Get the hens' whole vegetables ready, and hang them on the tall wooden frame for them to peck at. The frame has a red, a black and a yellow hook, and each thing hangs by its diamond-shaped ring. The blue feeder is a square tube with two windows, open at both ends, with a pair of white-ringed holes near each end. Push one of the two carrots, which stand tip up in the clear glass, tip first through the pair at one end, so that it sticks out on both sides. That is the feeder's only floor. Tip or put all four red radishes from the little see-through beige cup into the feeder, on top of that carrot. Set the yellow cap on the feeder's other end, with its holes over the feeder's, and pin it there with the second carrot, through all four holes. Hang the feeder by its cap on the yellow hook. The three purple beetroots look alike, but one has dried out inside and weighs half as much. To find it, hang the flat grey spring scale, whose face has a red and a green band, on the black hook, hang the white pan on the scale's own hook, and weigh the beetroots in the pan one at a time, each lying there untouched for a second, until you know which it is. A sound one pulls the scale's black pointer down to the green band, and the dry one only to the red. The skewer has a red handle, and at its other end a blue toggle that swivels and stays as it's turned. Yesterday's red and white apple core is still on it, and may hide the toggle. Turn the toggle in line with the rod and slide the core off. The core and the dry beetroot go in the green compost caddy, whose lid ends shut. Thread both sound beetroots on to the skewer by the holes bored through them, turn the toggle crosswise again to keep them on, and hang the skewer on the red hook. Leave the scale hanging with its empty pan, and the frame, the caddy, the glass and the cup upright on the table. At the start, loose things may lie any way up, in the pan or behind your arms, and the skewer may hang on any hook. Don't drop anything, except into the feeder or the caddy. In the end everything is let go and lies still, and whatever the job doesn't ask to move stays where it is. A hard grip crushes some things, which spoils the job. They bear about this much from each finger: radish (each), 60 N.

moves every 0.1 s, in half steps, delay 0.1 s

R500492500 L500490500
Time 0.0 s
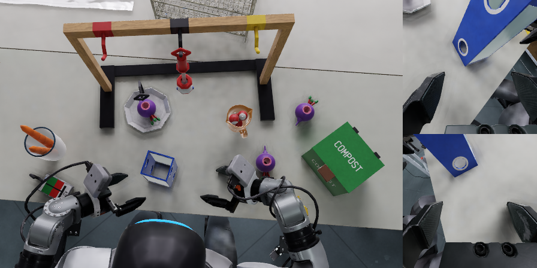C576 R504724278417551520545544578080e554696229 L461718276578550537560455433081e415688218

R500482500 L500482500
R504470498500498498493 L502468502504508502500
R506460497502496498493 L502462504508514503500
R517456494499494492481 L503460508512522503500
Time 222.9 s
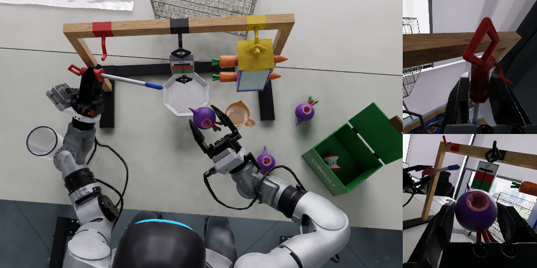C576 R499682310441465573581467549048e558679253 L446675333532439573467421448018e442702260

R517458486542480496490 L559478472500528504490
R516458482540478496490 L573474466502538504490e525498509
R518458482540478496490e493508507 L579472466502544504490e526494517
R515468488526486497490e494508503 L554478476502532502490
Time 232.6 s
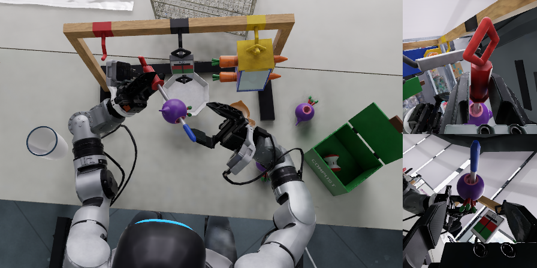C576 R497673305419447525559433546070e546690257 L479666325572438531441422479018e443691273

R531524487479528514500
R531526485477530514500
R533528485475530515500
R533528485475530515500
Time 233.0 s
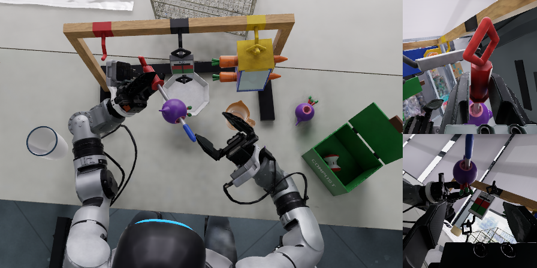C576 R504679303431445548573447543070e551695244 L479666325572438531441422479018e443691273

R530530483475530515500
R530532481475532515500
R528534479473532515500
R528534479473530515500
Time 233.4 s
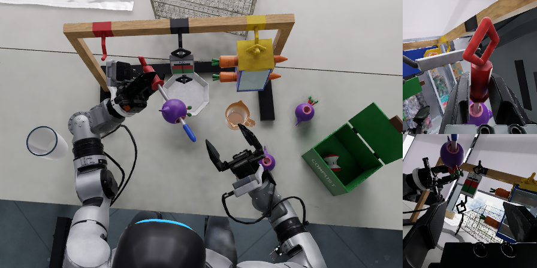C576 R510686301449449570586462535070e552697232 L479666325572438531441422479018e443691273

R526534479473530515500
R526536477473530515500
R524538475473530515500
R522538476473530515500e476504440
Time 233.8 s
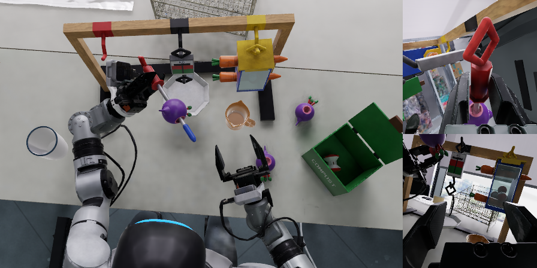C576 R517693298470459586595476522070e551698221 L479666325572438531441422479018e443691273

R521538474471528513500e474502442
R521540474471528513500
R521540474471528513500
R519542474471530515500
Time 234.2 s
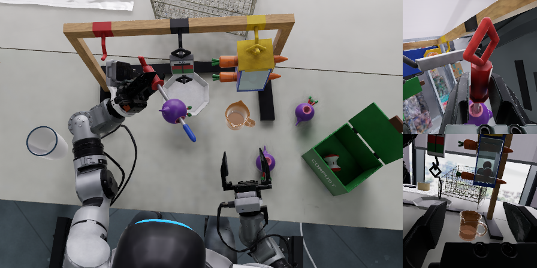C576 R521699294488472595599486508070e547699213 L479666325572438531441422479018e443691273

R519544472469530515500
R515546472469530515500
R515546472469530515500
R515548472467530515500
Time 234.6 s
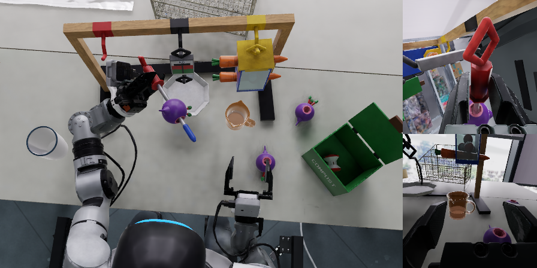C576 R527707290512490599599495487070e542699207 L479666325572438531441422479018e443691273

R515550472467530515500
R506534477477518510500
R504530479481516510500
R504530479481516510500
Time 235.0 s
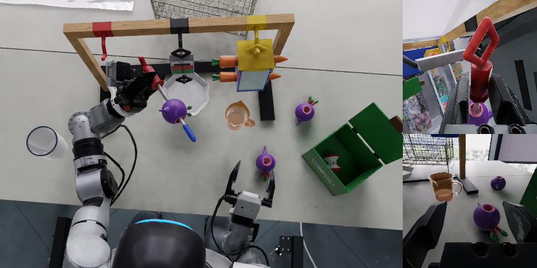C576 R530714288528505596596499472070e538700204 L479666325572438531441422479018e443691273

R504532479479518510500
R500522484484510506500
R498516484488508505500
R498516484488508505500
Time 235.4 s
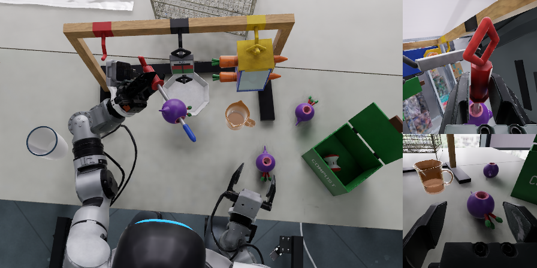C576 R532718286537516591593499462070e535701204 L479666325572438531441422479018e443691273

R499516486489510507500
R499516486489508507500
R497512486490506505500
R497512488492506505500
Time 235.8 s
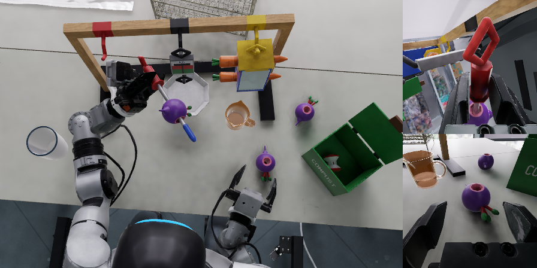C576 R534721285542522588590499457070e533701204 L479666325572438531441422479018e443691273

R497512488492506505500
R495510490494504503500
R493506491
R491502491
